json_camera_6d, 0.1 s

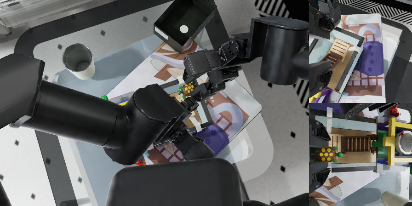R 99 -43 1035, -43 34 83, -34 -92 20, 25. L 66 37 964, 24 3 97, -69 71 15, 41. Camera 1174, 0 -21 -98
{"right": {"position": [0.099, -0.043, 1.035], "rotation": [-0.835, 0.197, -0.513, -0.339, -0.920, 0.198], "gripper": 0.025}, "left": {"position": [0.066, 0.037, 0.964], "rotation": [0.686, 0.701, -0.198, -0.686, 0.713, 0.147], "gripper": 0.041}}

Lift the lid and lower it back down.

{"right": {"position": [0.099, -0.043, 1.035], "rotation": [-0.835, 0.198, -0.514, -0.339, -0.920, 0.197], "gripper": 0.000}, "left": {"position": [0.057, 0.034, 0.965], "rotation": [0.565, 0.809, -0.162, -0.796, 0.586, 0.152], "gripper": 0.042}}
